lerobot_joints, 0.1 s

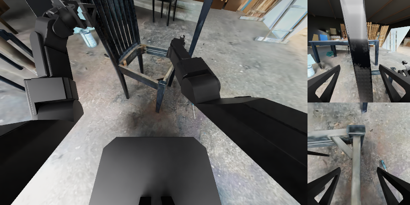R joints -60 -8 10 -30 -4 -36 55, 822 -157 423, 54 -24 -81, -40 -92 0, 90. L joints 45 -25 5 74 36 -30 -28, 758 314 691, 91 -39 15, -39 -92 0, 99. Torso joints 300. Base. Camera 218 23 808, 50 -2 -86, 0 -100 2
{"right_j1.pos": -60.3, "right_j2.pos": -8.2, "right_j3.pos": 10.2, "right_j4.pos": -30.4, "right_j5.pos": -3.8, "right_j6.pos": -35.8, "right_j7.pos": 55.1, "right_grip.pos": 90, "left_j1.pos": 44.6, "left_j2.pos": -24.5, "left_j3.pos": 4.6, "left_j4.pos": 73.9, "left_j5.pos": 36.5, "left_j6.pos": -29.9, "left_j7.pos": -27.9, "left_grip.pos": 99, "t1.pos": 300.0, "forward.pos": 0.0, "left.pos": 0.0, "turn_left.pos": 0.0}

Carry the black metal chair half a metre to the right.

{"right_j1.pos": -60.3, "right_j2.pos": -8.2, "right_j3.pos": 11.3, "right_j4.pos": -29.1, "right_j5.pos": -8.4, "right_j6.pos": -36.3, "right_j7.pos": 53.7, "right_grip.pos": 90, "left_j1.pos": 45.9, "left_j2.pos": -24.0, "left_j3.pos": 4.0, "left_j4.pos": 72.6, "left_j5.pos": 35.9, "left_j6.pos": -29.8, "left_j7.pos": -27.5, "left_grip.pos": 99, "t1.pos": 300.0, "forward.pos": -0.1, "left.pos": 0.0, "turn_left.pos": 0.0}
